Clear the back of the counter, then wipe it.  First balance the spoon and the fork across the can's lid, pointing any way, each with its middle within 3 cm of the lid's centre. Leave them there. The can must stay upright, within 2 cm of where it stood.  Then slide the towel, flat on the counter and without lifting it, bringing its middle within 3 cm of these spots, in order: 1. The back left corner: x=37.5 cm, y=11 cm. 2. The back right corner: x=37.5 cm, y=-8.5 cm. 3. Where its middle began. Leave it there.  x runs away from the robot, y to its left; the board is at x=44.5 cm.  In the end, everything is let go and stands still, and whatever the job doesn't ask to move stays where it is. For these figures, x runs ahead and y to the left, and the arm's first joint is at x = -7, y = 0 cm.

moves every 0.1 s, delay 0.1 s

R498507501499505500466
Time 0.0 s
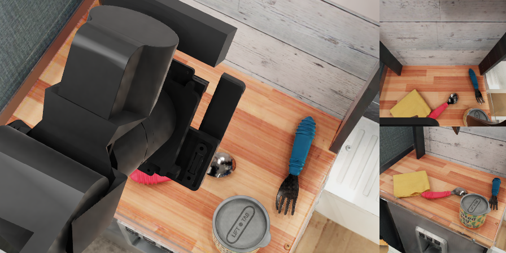C569 R499640301535568564589498454074

R497514501498511501466
R494524502497518502479
R493535501496524503500
R494543499494529504507
R496546498494531504500
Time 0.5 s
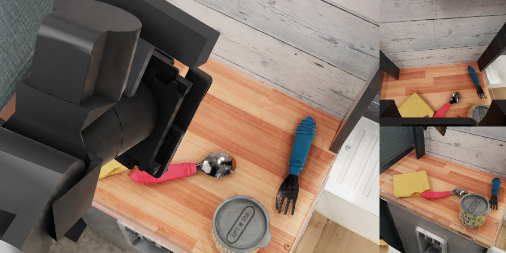C569 R496645303544569557580498440039

R498546498494533504500
R498544497495533504500
R497543496496533504500
R496543494495533504500
R497535490495525503500
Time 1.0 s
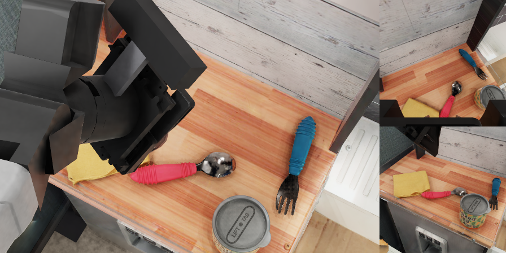C569 R493657306558573537555499416040

R496533489495523503500
R497527490496521502500
R495527491495519502500
R496525491494515502500
R497519492496513501500
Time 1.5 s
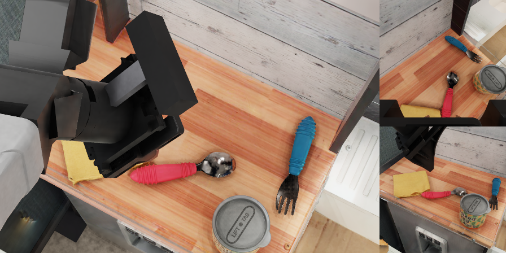C569 R492666305562576522536498407040

R498514494497512501500
R497513495497511501500
R497514496496510501500
R497515494496509501500
R497515494496509501500
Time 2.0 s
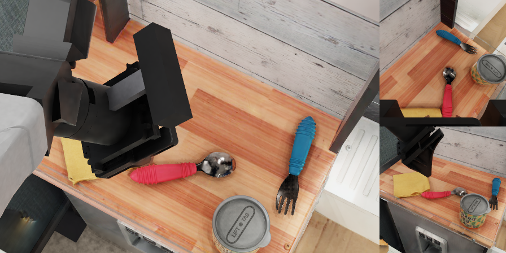C569 R491670305563577514523499403040

R497512493496506500500
R498509494496504500500
R499507494496503500500
R499507493495502500500
R500506494495502500500
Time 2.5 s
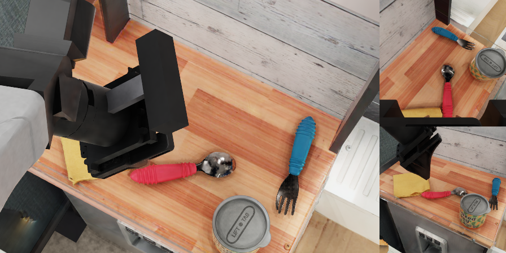C569 R490671305563577511519499402040

R500507493495501500500
R499506494496501500500
R499504495
R499502497
R500502498
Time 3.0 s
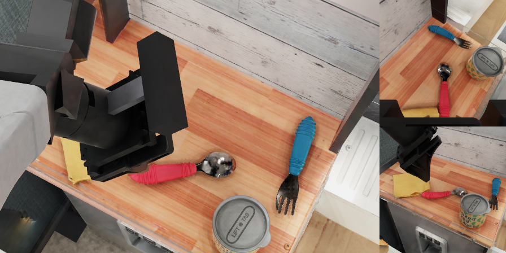C569 R490673304563577508518495402040

hold
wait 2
R510512503502500499500
R520522505504500498500
R519521505504500498500
R521522506504499499500
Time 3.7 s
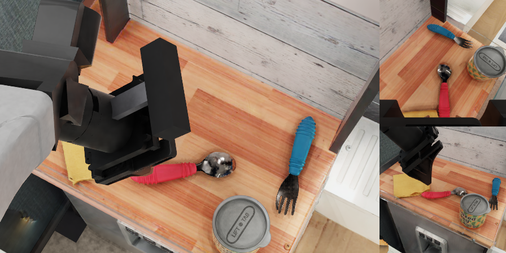C569 R493678303563577507517495401040

R519518511505498499500
R519518512505498499500
R516518510504498500500
R511514508504498500500
R506511506503498501500
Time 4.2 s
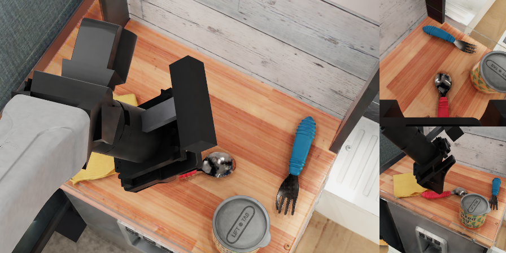C569 R499684305565576509516497401040

R503511504501498502500
R501511502
R500512500498498503500
R500512499498499503500
R500512499498499503500
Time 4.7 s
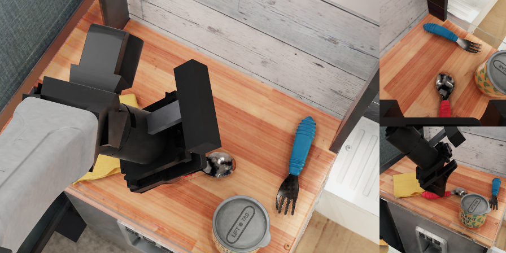C569 R500687305565576508517496402040

R500509499
R500505501
R501503501
R501503501
R501503501
R500503500
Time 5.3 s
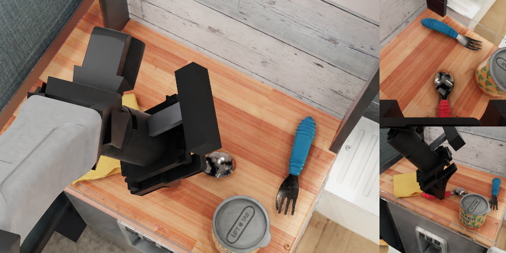C569 R500689305564577507517495402040

R500503500
R499502500
R500501500
hold
R499503500499500501500
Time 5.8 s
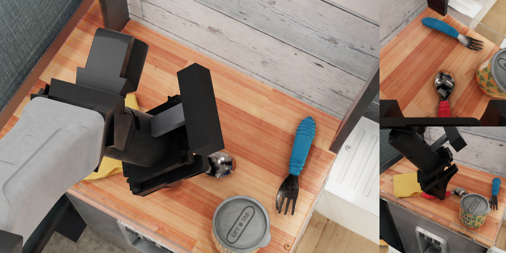C569 R500690305563577508518495402040

R499505499
R499504499499500501495
R499504499499500501495
R499504499499500501492
R499504495497501500492
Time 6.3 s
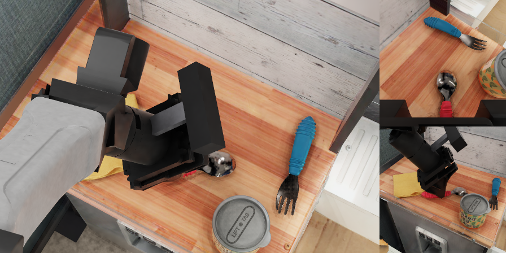C569 R500690305563577509519496402032

R499504496498501500492
R500504494497501500492
R499504494497501500493
R499504494497501500495
R499504494497501500495
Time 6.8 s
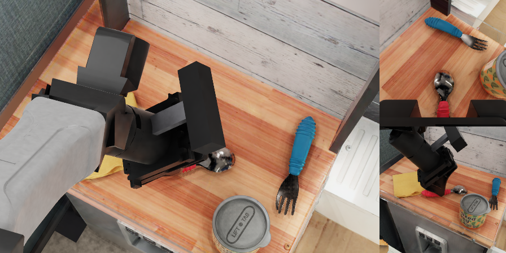C569 R500690306563577510518497402018

R499504494497500500500
R499504494496500500500
R499494492498500500506
R499485491499500499500
R499467488500503499500
R500448486500506499500
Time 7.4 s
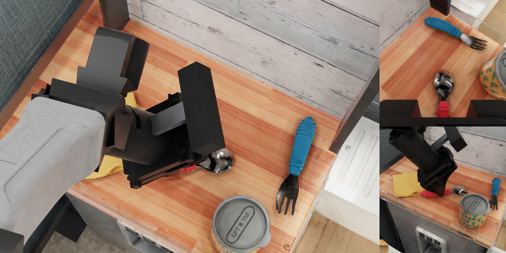C569 R499690304562578507518495402018

R504431491502510498500
R509418501505513496500
R509435504506511496500
R506458499504507497500
R502478494503504498500
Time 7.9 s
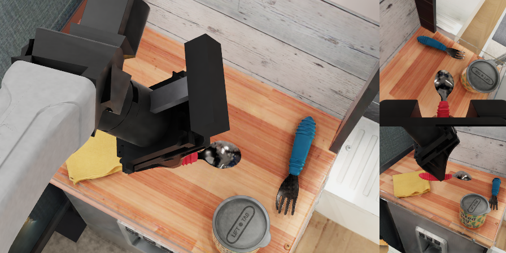C569 R500673303562578499509492401018

R502482497503503498500
R504482504506502497500
R505481507507501496500
R505481509508501496500
R505483509507501497500
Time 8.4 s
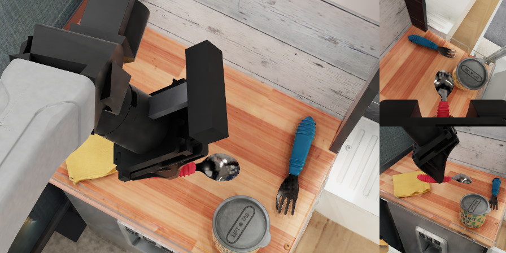C569 R500670300562578496506490401018

R504489508506500498500
R502496505503500499500
R501501502
R500503501
R499503500
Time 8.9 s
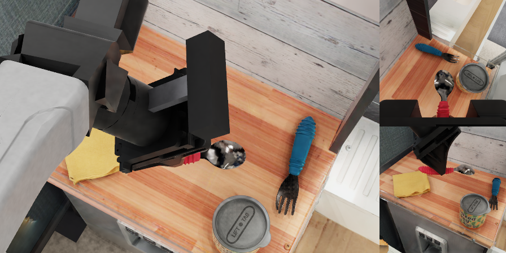C569 R501667302564577500505495400018

R499503500
R499503499
R499503498
R499503498
R499503498
R499503498
R499502498
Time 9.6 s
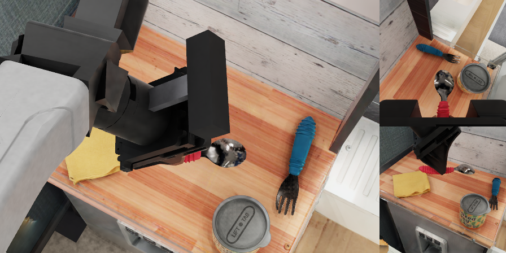C569 R501667302564577500505496400018

R499502499
hold
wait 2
R506501491
R513502483501500499500
R520501474
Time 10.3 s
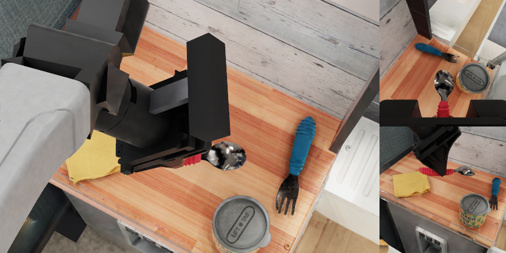C569 R502668300564577499505494400018

R524497474504499498500
R525494478506498497500
R524496480506497497500
R523497482506496498500
R521497485505496498500
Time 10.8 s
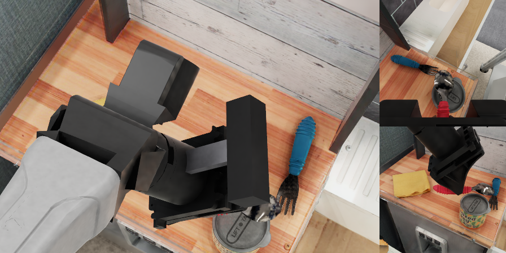C569 R512670285566575498501496400018

R517496491505495498500
R512500496503495499500
R509502498502495500500
R507505498501496501500
R505504498501497501500
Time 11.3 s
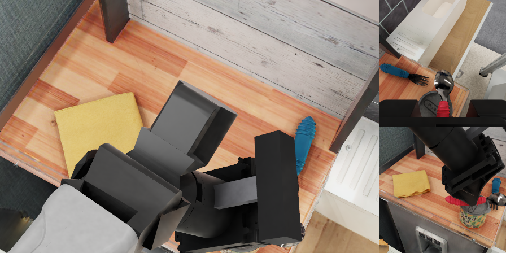C569 R517671280566575500503497400018

R503505501500498502500
R501506503500498502500
R500508503499498503500
R500510503498498503500
R500509502499499503500
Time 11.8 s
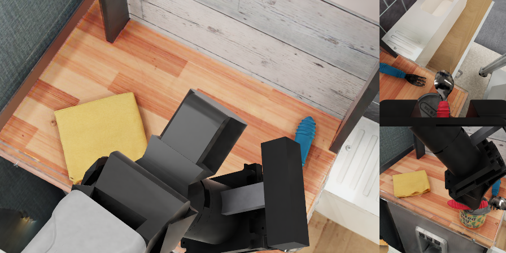C569 R518673279565576500504496400018

R500506502
R500503502
R500503503
R500503502
R500503502
R500503502
R500502501
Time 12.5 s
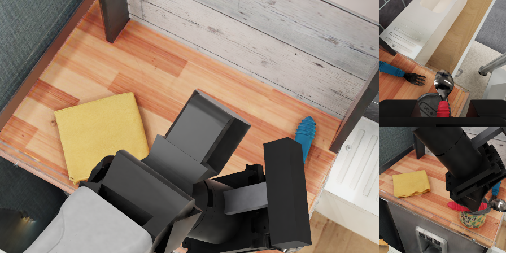C569 R518674280564577500505496400018

hold
hold
R500500500499500500515
R500500500499500500515
R500500500500500500511
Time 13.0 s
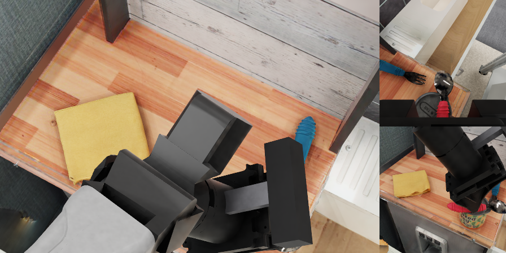C569 R518675280563578500505496400036

hold
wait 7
R501490501502500498500
R501482502505500496500
R505475507506494494500
R508471512506488493500
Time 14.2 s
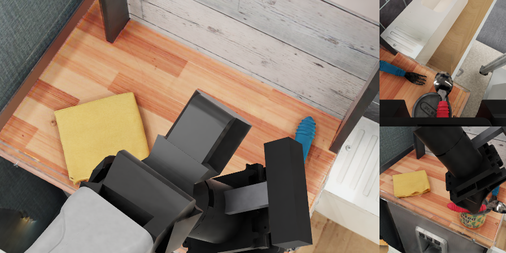C569 R518672280565576502506498400032

R512479517502480494513
R515486522499476495513
R517489525498473496506
R517491528497471496500
R517495527497470496500
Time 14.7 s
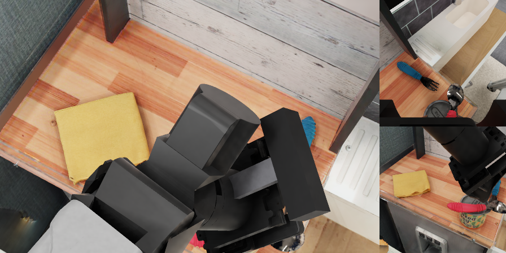C569 R522668285566573517528497404044

R515498525496469495500
R514499523497469495500
R513500522497469494500
R513501521498469494500
R512502521498469493500
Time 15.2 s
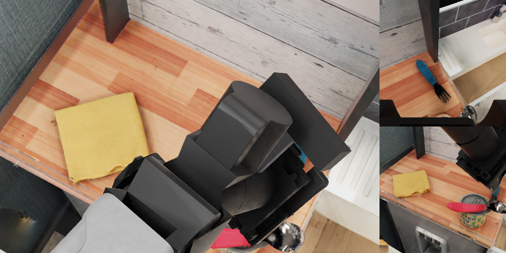C569 R527669292557573538562491422044

R511504519498469493500
R510506518498470493500
R506505514499477495500
R505507512499479496500
R504507510500481496500
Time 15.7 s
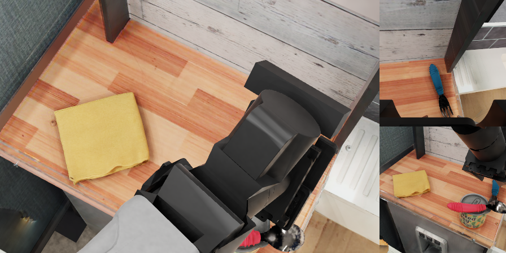C569 R530670296548570553582485445044

R504509509499481496500
R502508506499486497500
R501510506499485498500
R501511505499484498500
R502513505499484498500
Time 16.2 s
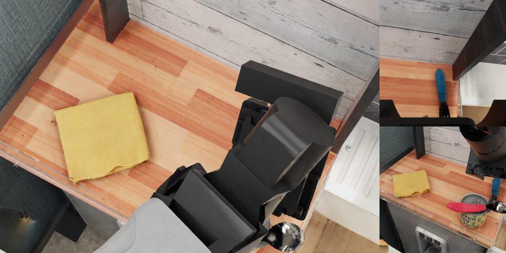C569 R532671299541568561590482460044

R500511504499489499500
R498508503499493500500
R498506502500496500500
R499506502
R499506501
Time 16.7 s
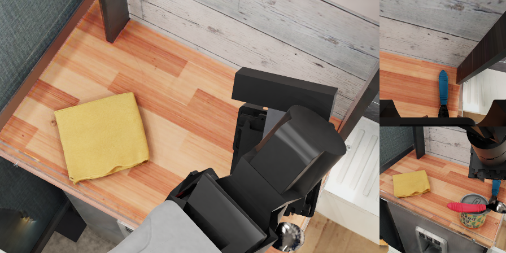C569 R532673300536567565593480470044

R498507500
R498507499
R498506499
R499503499
hold
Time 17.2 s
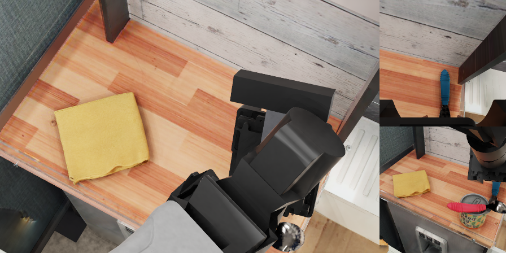C569 R532674299534568565594481471044

hold
hold
R506505507
R512510514501500499500
R518515522502500498500
R521511528504500496500
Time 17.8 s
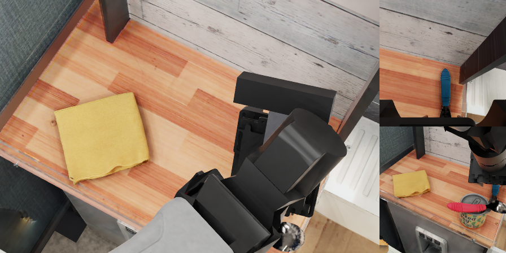C569 R533680301533570563594482471044

R522501529506500494500
R520497526506500494500
R516497523504500495500
R512499520503500496500
R509501517502501497500
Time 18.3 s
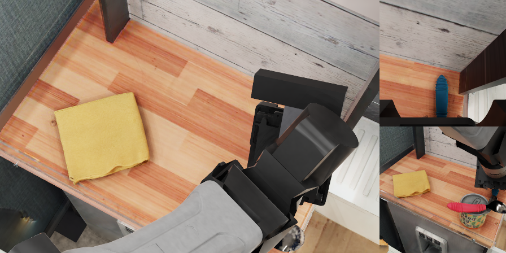C569 R538686306534568565594481471044

R507498513502501498500
R506497510
R506496509501501499500
R505498508
R504501507500501500500
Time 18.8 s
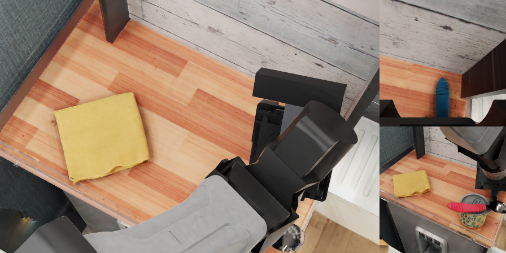C569 R539689308534568565594481472044

R502502506
R502501506
R502501506
R502501506
R502501506
R502501506
R502501505
R501501505
R500501504
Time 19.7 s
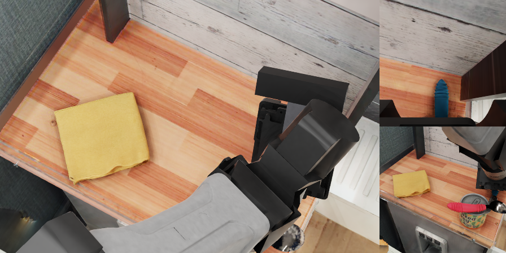C569 R540689309534567565594480471044

R499501502
R498501501
R498501501
R498501501
hold
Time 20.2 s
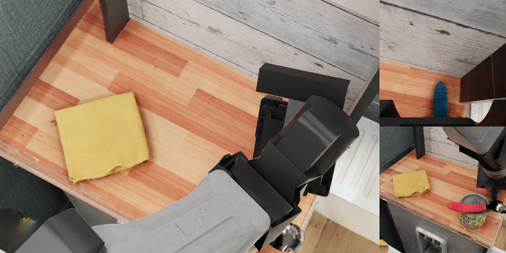C569 R540689309535567565593480470044

hold
R498501499
hold
R499501500
R498501500
R499501500
R499501499499500501495
R499501499499500501495
R499501499499500501492
R501500498500500500492
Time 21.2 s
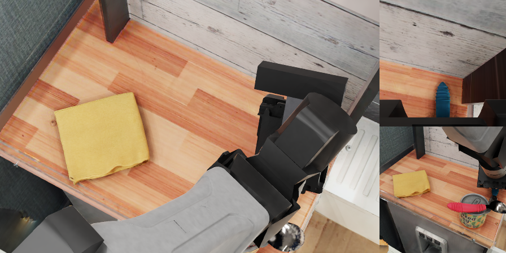C569 R539689310535568565594480471036

R500500498500500501492
R502499497500501500492
R502499497499501500492
R501500497500500500492
R501499498500500500495
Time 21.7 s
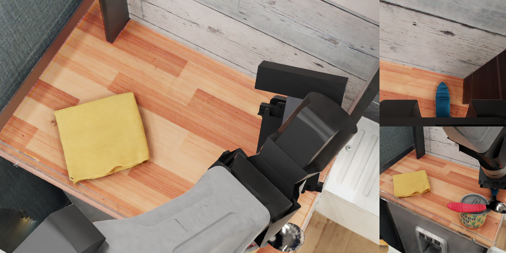C569 R539689310534568565594481471019

R500499498500500500495
hold
R501491500501500498506
R502483501503500497500
R503468502505500494500
R504453504508501492500
R501442502508508492500
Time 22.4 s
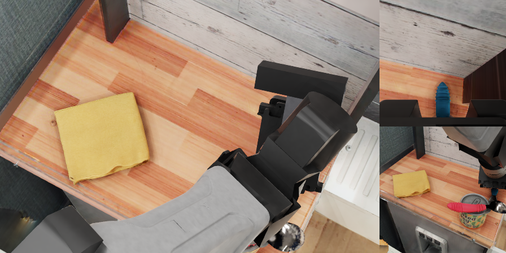C569 R539688310534568565594481471018

R497439500507516494500
R490450494505523498500
R484461492503526502500
R480472489503528504500
R480479484503530504500
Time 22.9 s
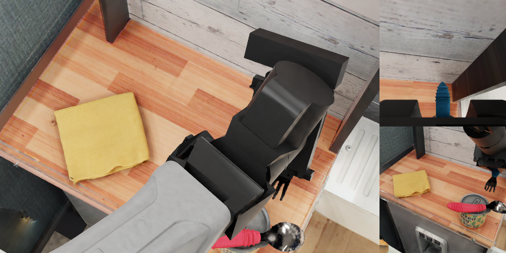C569 R535671309550564559585479451018

R479482482504531503500
R477486480504531503500
R474491478504532504500
R473495477504532504500
R473497476505532503500
